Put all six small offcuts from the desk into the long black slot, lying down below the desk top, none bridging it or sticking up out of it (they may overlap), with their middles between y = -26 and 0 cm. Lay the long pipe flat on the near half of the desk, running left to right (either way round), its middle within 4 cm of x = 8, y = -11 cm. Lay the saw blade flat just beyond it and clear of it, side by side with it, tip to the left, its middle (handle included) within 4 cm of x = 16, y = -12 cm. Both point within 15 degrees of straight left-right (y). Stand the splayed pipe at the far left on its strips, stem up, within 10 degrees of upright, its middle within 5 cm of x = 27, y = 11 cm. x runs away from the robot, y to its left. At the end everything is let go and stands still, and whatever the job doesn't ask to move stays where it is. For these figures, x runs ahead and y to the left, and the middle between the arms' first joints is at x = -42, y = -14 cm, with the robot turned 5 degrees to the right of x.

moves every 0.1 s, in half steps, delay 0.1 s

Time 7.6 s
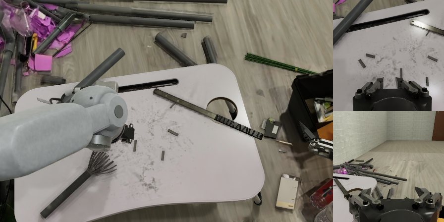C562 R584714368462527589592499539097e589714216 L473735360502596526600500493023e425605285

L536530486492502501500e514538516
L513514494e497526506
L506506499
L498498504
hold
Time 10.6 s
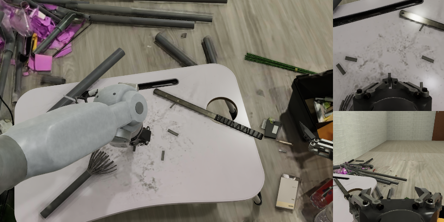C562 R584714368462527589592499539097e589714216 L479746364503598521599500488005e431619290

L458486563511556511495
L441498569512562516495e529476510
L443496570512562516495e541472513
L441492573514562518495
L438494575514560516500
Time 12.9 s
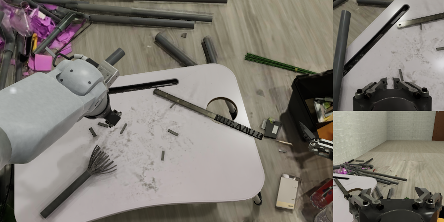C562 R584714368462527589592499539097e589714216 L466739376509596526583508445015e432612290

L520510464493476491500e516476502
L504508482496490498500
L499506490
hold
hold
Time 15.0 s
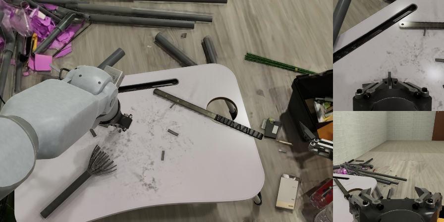C562 R584714368462527589592499539097e589714216 L471746376510597523590501457005e441614293

L465482558517552512496
L452492561518558514496
L454494563518558514496
L455496559518556514496
L457498557518556514496
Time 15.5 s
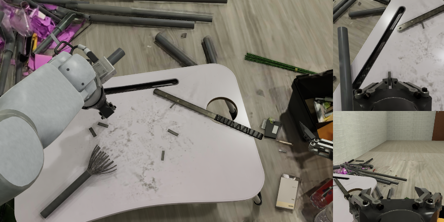C562 R584714368462527589592499539097e589714216 L463743388514594531560517422005e443616294

L459502557516556514496e494556503
L456508559516556514496e494574503
L470508549515538506496
L476508535511524505496
L488506517506512503495
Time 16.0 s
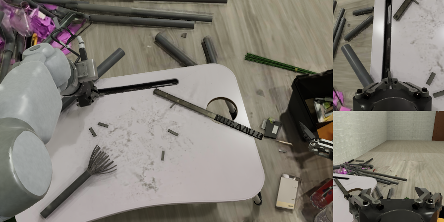C562 R584714368462527589592499539097e589714216 L454745400520591536518533407005e444629295

L495502507
L500496504
hold
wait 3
L504502502500500500514
L504502502500500500506
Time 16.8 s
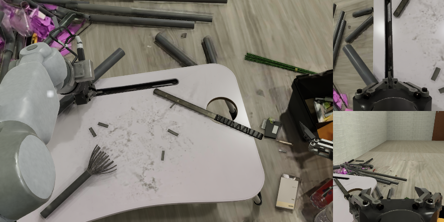C562 R584714368462527589592499539097e589714216 L453745402520591537515535407006e444632295

L504502502500500500508
hold
L499482496498496498500
L495464491497492496500
L472454484492474485514
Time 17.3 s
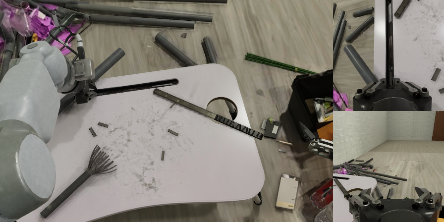C562 R584714368462527589592499539097e589714216 L453745402520591537516534407014e444631295

L454458478485458476514e440474481
L441468475483450472522e434488476
L450466480486448470515
L452478478484448470519
L454486480483450472512
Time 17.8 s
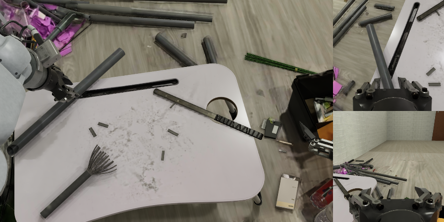C562 R584714368462527589592499539097e589714216 L441735397524591535553518417038e432625291

L463502485488464480507
L475510493494476487500
L492510497497488492500
L498502500
L502496502
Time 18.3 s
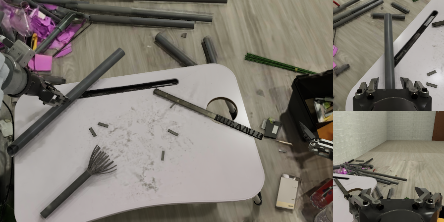C562 R584714368462527589592499539097e589714216 L433735393529590534576500435049e426627288

hold
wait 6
L505524507
L510546515
L511550511
L501532510
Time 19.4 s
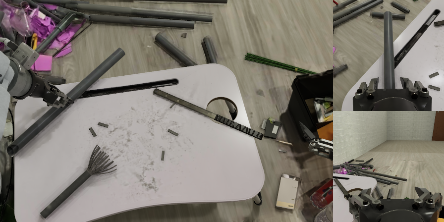C562 R584714368462527589592499539097e589714216 L435739395530589534576499435049e428633289

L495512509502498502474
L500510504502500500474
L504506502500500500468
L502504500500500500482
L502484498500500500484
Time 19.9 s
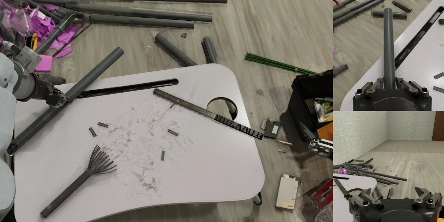C562 R584714368462527589592499539097e589714216 L435743396529589535576500435026e431637290

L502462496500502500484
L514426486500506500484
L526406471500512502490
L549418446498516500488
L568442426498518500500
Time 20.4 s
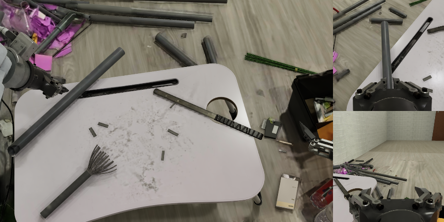C562 R584714368462527589592499539097e589714216 L438727394530589534573501432011e425621287

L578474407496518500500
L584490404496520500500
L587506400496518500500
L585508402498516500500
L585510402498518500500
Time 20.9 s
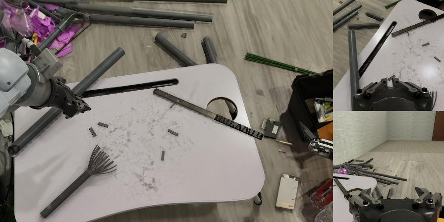C562 R584714368462527589592499539097e589714216 L456721374534589530563501423010e417602278

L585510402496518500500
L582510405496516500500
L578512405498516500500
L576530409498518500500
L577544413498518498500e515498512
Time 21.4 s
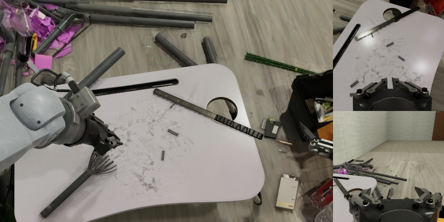C562 R584714368462527589592499539097e589714216 L474722354537590525554501416010e415596274

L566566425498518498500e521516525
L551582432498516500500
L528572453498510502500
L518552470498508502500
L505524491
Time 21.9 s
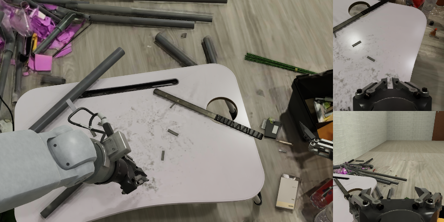C562 R584714368462527589592499539097e589714216 L488737338541589519542500409010e419601279

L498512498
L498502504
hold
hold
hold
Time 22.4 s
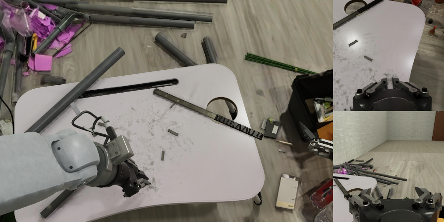C562 R584714368462527589592499539097e589714216 L489740337541589518540500409010e419602280

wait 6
L491480507500498500506
L482460516500496498506
L454452549502490498510
L429458572500484498506
L410472592502478500511
L407484599504476500508
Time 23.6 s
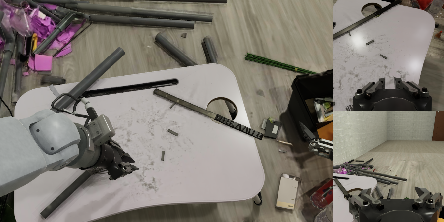C562 R584714368462527589592499539097e589714216 L480731346541589521547499412021e417599277

L408496594502478498512
L406498593502480498508
L405496597502478500511
L407494599504478500507
L409496598504480499511
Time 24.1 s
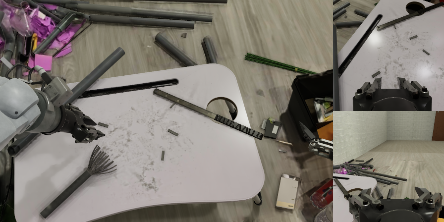C562 R584714368462527589592499539097e589714216 L460730366538588528561499420035e416605278

L409496598504478499508
L412506596504478500509
L416514594504480499505
L435518569502486498500
L450514548502488500500
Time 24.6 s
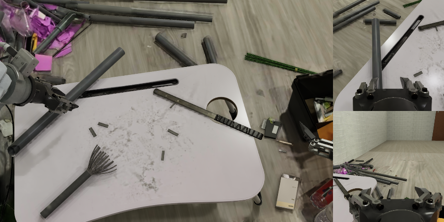C562 R584714368462527589592499539097e589714216 L438734389534587535573499432049e421620285

L478502530502494500500
L495498511
L500496504
L500496502
hold
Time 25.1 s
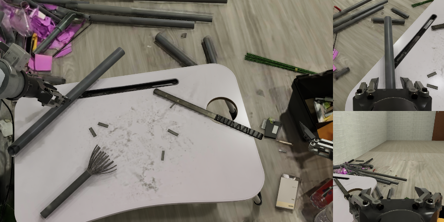C562 R584714368462527589592499539097e589714216 L433735394532587537576500435049e424627287

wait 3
L507520509
L514544516500496500500
L515550512
L507534507
L497514508502500500474
L501510504502500500474
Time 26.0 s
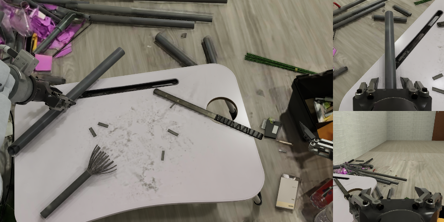C562 R584714368462527589592499539097e589714216 L435743396532587538577500436049e428635289

L502506502500500500468
L504504500500500500482
L504484499500500500484
L504462497500500500484
L514426486500506500484
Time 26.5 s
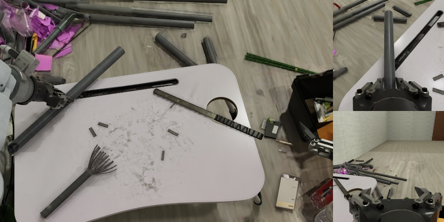C562 R584714368462527589592499539097e589714216 L436742396532587538577500436026e427633288

L526406471500512500490
L549416448498516500490
L565438427498518500490
L580472409496518500490
L584490406498518498490
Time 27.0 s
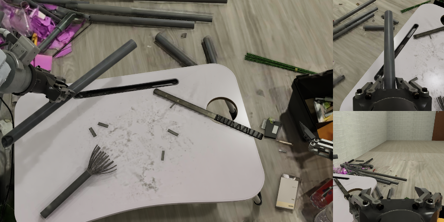C562 R584714368462527589592499539097e589714216 L444722387535587536570501429026e419611282

L589506400496518498490
L585508402496518500490e493452477
L584506404498518500490e496456479
L584506404498516500490
L583510401498516500490
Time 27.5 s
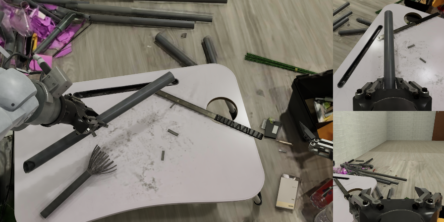C562 R584714368462527589592499539097e589714216 L464721365539587530559501419026e416598275

L582512403498516500490
L578528409498518498490
L575544412498518498490
L564566423498516500490
L557580432498518500490
